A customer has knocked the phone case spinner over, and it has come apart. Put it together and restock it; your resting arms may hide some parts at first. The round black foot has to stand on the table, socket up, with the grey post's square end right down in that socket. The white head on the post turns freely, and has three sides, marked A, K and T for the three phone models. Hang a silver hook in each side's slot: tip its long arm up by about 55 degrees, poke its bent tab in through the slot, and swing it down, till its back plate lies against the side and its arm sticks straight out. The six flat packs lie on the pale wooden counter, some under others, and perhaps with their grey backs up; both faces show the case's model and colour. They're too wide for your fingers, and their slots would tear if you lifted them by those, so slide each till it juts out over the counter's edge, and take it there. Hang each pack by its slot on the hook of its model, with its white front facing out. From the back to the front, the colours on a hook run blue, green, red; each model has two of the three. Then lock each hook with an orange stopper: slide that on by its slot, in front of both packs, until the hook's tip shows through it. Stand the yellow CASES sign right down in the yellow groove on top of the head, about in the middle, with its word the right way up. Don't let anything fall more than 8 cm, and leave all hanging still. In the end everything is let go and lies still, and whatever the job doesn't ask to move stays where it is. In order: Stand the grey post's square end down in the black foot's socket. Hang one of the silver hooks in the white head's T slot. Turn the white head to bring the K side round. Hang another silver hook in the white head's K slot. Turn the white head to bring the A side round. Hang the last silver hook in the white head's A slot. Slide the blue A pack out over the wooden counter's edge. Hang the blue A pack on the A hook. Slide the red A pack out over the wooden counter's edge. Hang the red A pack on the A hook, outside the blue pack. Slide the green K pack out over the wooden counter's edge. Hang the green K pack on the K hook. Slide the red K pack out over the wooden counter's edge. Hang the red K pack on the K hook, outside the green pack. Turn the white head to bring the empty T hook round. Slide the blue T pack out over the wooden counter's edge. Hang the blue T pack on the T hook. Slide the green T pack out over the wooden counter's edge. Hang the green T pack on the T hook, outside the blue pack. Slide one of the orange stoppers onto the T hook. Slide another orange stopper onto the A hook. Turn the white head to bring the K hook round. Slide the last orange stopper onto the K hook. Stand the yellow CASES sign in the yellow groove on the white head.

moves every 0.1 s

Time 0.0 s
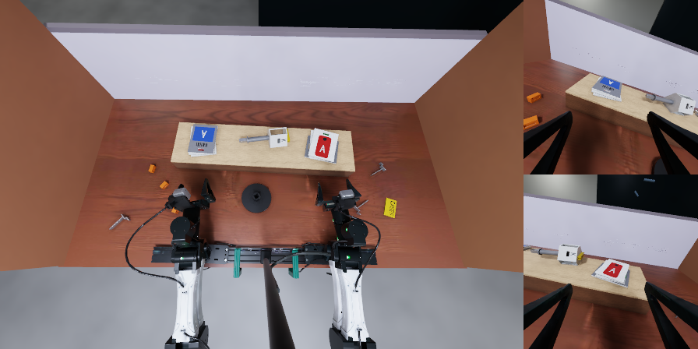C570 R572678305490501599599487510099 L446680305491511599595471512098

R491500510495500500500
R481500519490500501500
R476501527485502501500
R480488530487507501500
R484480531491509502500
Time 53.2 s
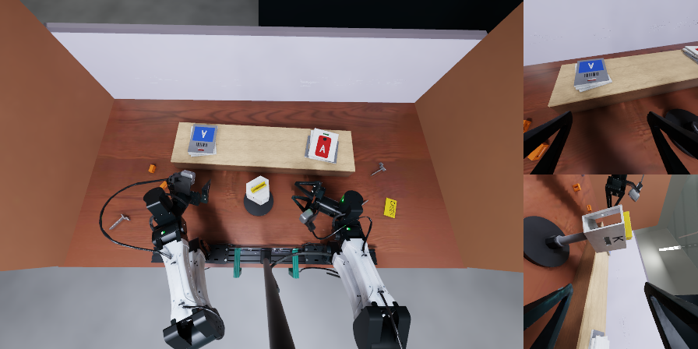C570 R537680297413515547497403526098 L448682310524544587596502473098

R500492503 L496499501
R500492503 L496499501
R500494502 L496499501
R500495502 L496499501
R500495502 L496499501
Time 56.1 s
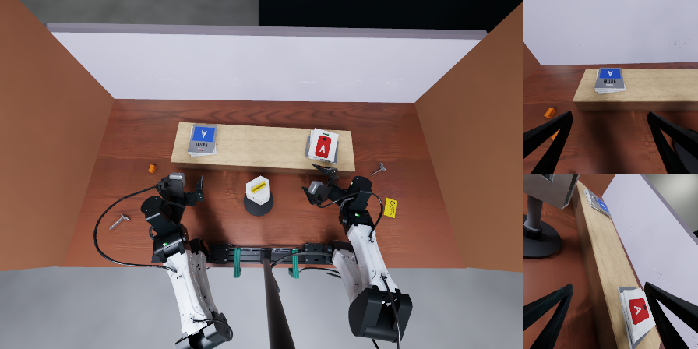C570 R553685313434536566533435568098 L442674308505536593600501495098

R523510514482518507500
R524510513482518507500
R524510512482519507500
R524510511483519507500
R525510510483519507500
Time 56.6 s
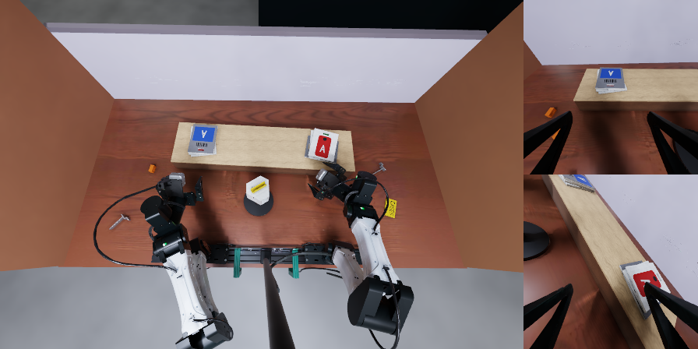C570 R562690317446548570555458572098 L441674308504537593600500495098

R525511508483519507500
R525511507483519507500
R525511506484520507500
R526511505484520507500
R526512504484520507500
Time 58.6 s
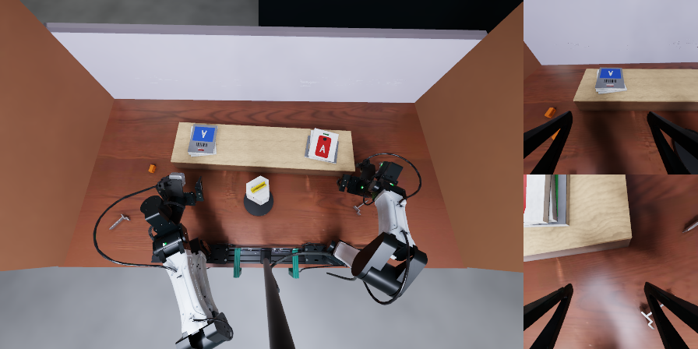C570 R599706310489591541596520480098 L441674308505537593600500495098

R524509486486523503500
R524508485487523502500
R523508484487523501500
R523507482486523501500
R522507481486523501500
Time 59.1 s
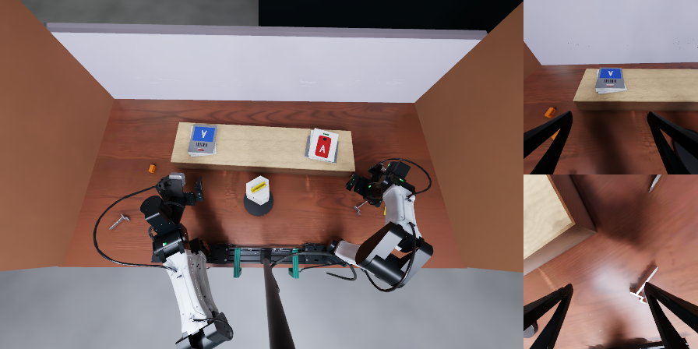C570 R608708304494597525584518449098 L441674308505537593600500495098

R522506481486523500500
R521506481487522500500
R516505487491516499500
R514504488492514499500
R511503488492512499500
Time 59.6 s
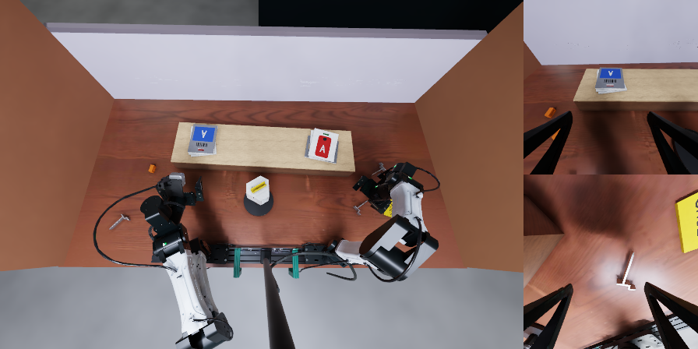C570 R614709298497599512569511428098 L441674308505537593600500495098

R511503488492511499500
R510504489492510499500
R507503492494506499500
R507503492495506498500
R506503492495506499500
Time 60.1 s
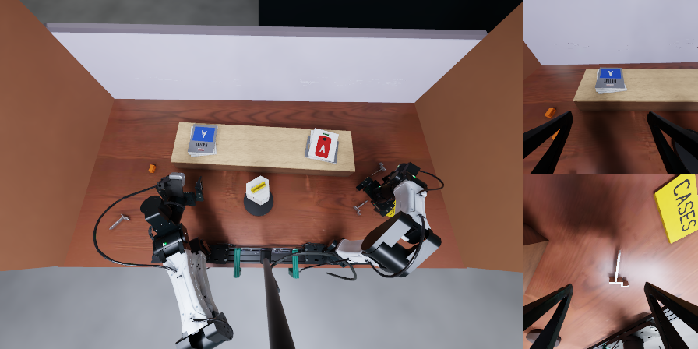C570 R616709295498600506560506420098 L441674308505537593600500495098

R507503491494507499500
R507503491494507499500
R506503493495504499500
R504503496497502499500
R503503497
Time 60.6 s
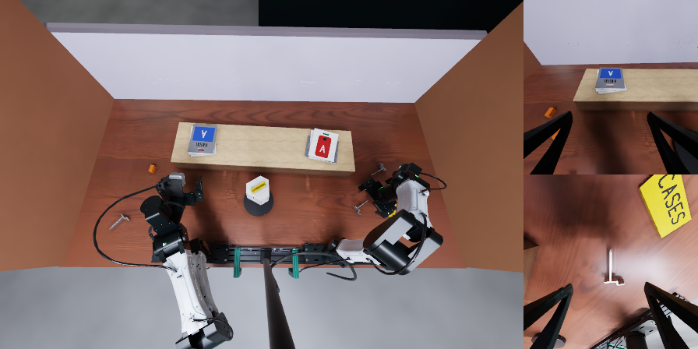C570 R618709293499600502555502416098 L441674308505537593600500495098

R502503497
R502503497
R501503497
R501503497
R501503497
R501503497
R501503498
R501503498
R500502498
R500502498
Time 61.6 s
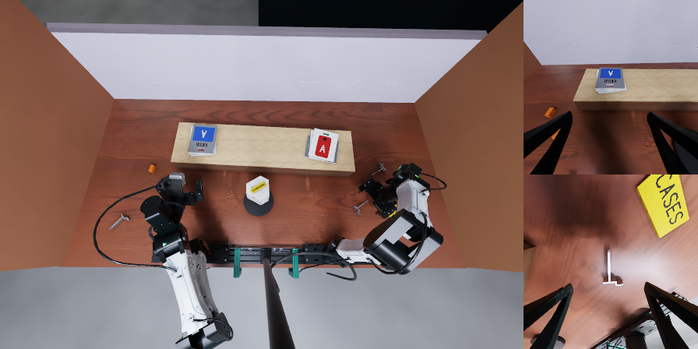C570 R618710293499600501554501416098 L441674308505537593600500495098

hold
hold
R499501499
R499501499
R500501499
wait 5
R497512497499500500460
R495523495498500501460
R493532493498500502460
R491534491497500503465
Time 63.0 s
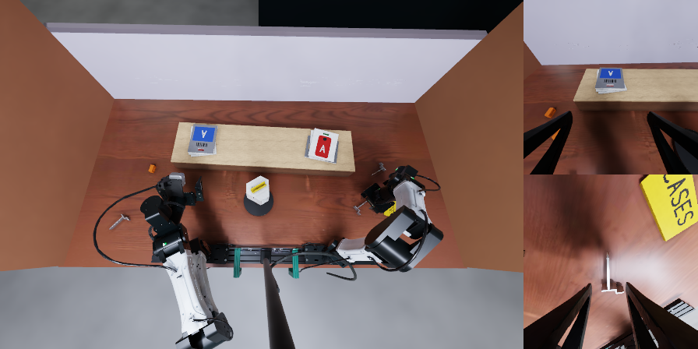C570 R619716293500600500554500416038 L441674308505537593600500495098

R492524492498500502477
R493520493498500502494
R494518495
R494518494
R493516494
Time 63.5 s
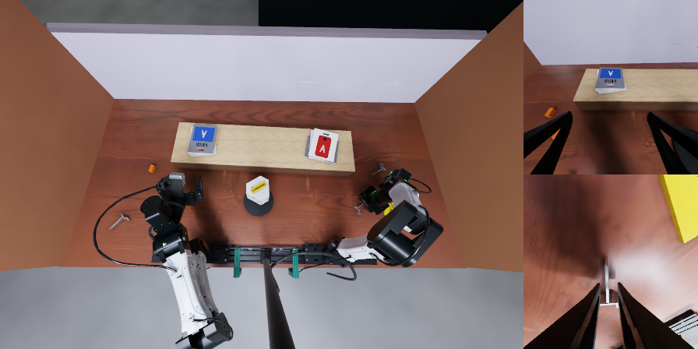C570 R618722292499600500554500416024 L441674308505537593600500495098

R494515494
R494513494
R493510494
R494507494
R497503498
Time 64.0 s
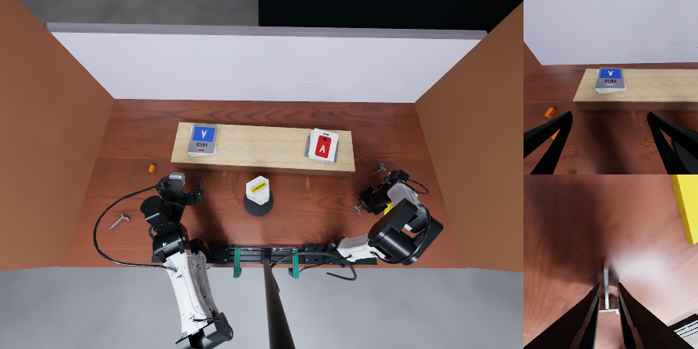C570 R618724292499600499554500416024 L441674308505537593600500495098

R499500500500500500500
hold
hold
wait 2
R499499501500500500476
R499499501500500500476
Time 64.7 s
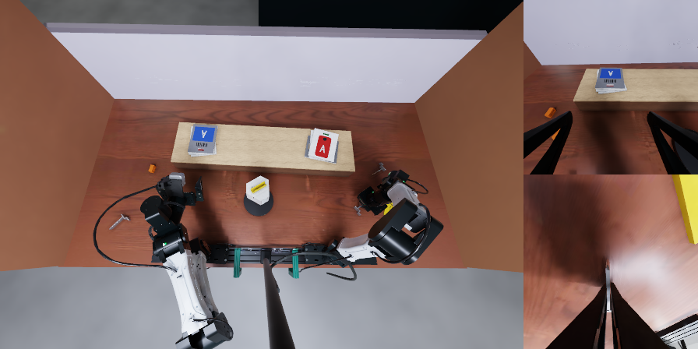C570 R618724292499600499554500416005 L441674308505537593600500495098

R499499501500500500494
hold
hold
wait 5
R501492500
R501485501
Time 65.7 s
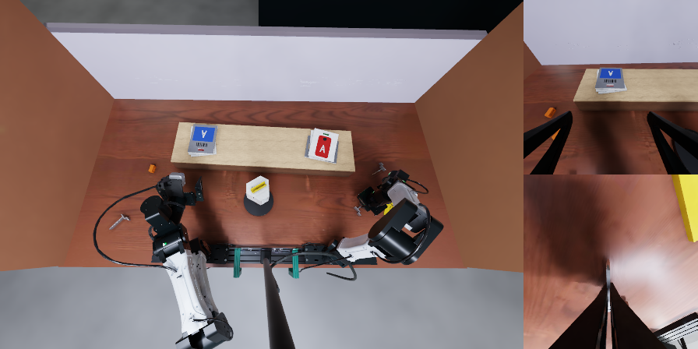C570 R618723291498600498554499416004 L441674308505537593600500495098

R499473510504498498497
R498464519508496495497
R492461533514491493497
R484463543517488492497
R485476531512491496497
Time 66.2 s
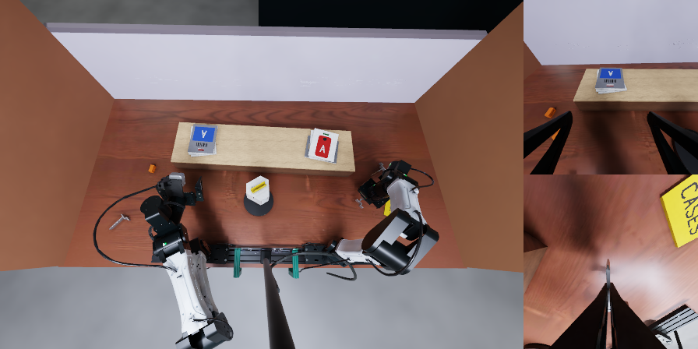C570 R615712299504600508561503421004 L441674308505537593600500495098

R492486518508495499497
R498493509504499500497
R499494507504499500497
R499494507504499500497
R499495507504499500497
R499495507504499500497
R499495507503499500497
R499495507503499500497
R499495507504499500497
R499495506503499500497
R499495506503499500497
R499495506503499500497
R499495506503499500497
R499495506503499500497
R498496506503499500497
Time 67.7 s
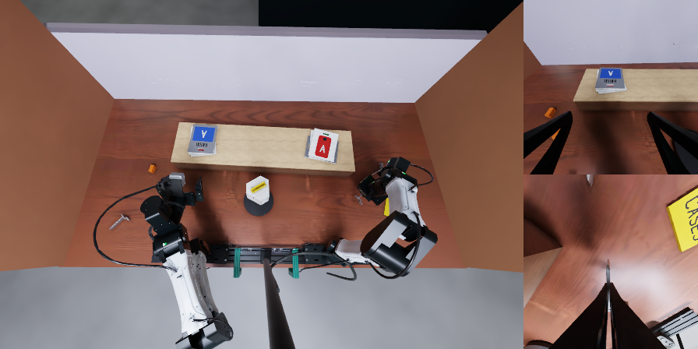C570 R614710302505599511563505422004 L441674308505536593600500495098

R498497504
R499497503
R500498503
R500498503
R500498503
R500498502
R500498502
R500498502
R500498502
R490487518508494497497
R479477532514489495497
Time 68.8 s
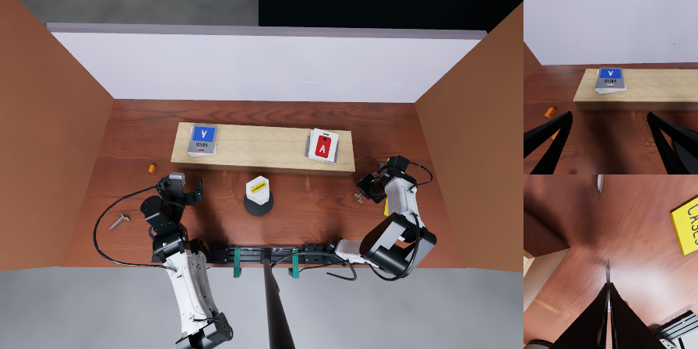C570 R612708305506598516566508425004 L441674308505536593600500495098

R468469539517485495497
R464467538517485497497
R461466535517485498497
R459465533518485498497
R456463529518485499497
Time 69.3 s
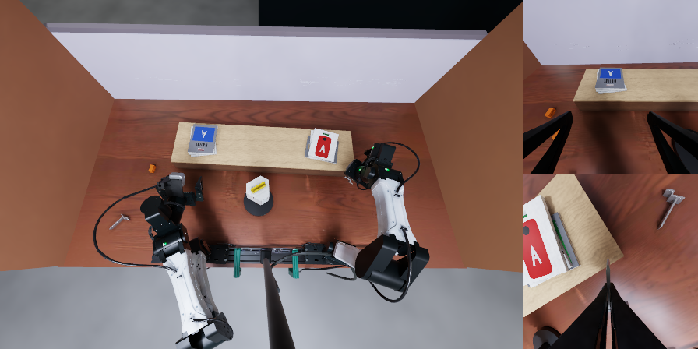C570 R597693321506590543582520447004 L441674308505536593600500495098

R454462525518485500497
R452461521518485501497
R450460518517485502497
R454466513515485501497
R458473511513486500497
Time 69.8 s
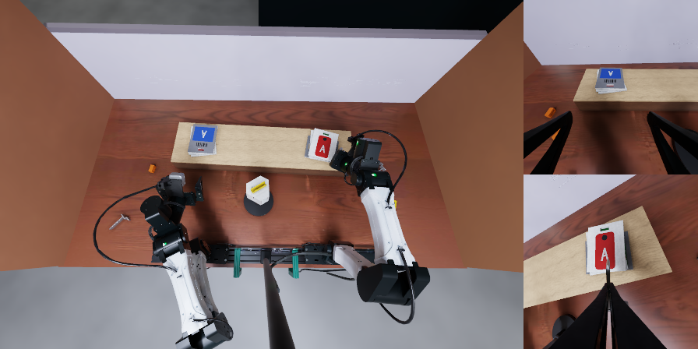C570 R576677330493576565592531474004 L441674308505536593600500495098

R469483508509489500497
R468490507509487497497
R465493508510485494497
R472499503507488494497
R473507499505488492497
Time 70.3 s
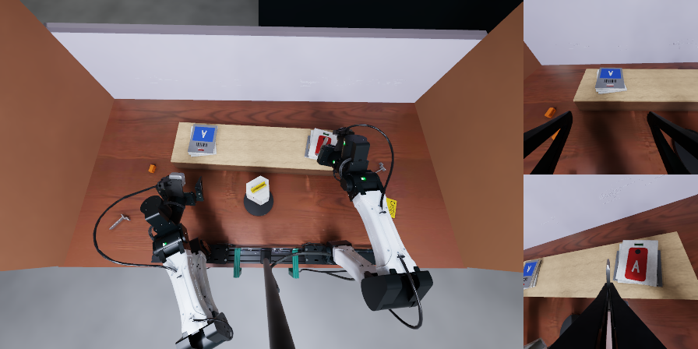C570 R562668335482563575595531497004 L441674308505536593600500495098

R470511499505487491497
R476513498504489491497
R476512497505489491497
R473511496507489490497
R476510496505490491497
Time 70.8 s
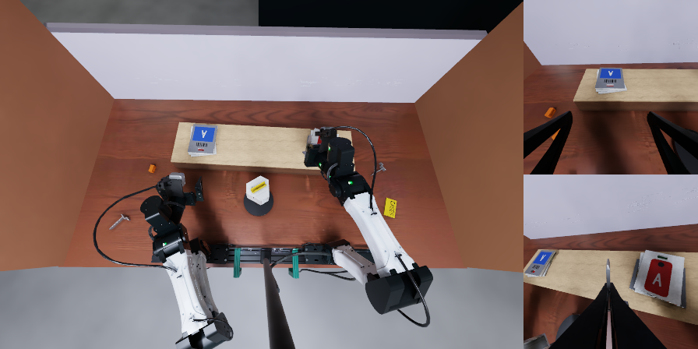C570 R547666336471554579595524518004 L441674308505536593600500495098

R475510493506490491497
R472509493508489491497
R475511492507490491497
R475511490507490491497
R473509489509490491497
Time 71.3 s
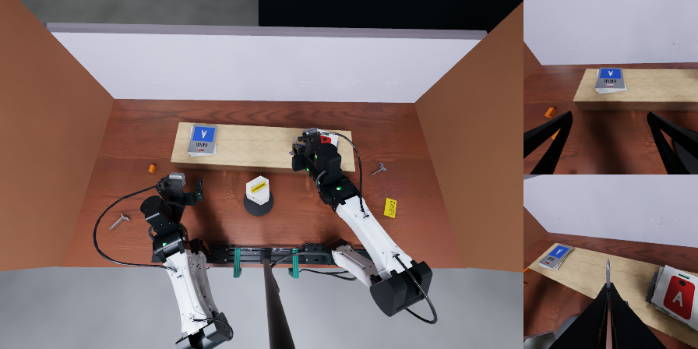C570 R534663334460544580592515537004 L441674308505536593600500495098

R475509489508491491497
R475509487508491491497
R473509485509491492497
R475509486508492493497
R475509483509492493497
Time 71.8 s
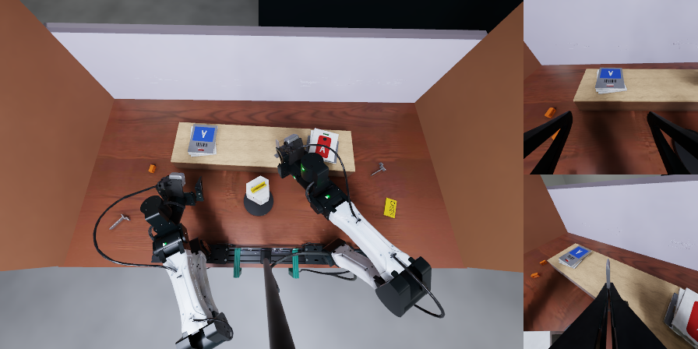C570 R519659328448533579584505553004 L441674308505536593600500495098

R475508481510491493497
R476509481509492493497
R477508479510492493497
R476508477510492494497
R477509477510492494497
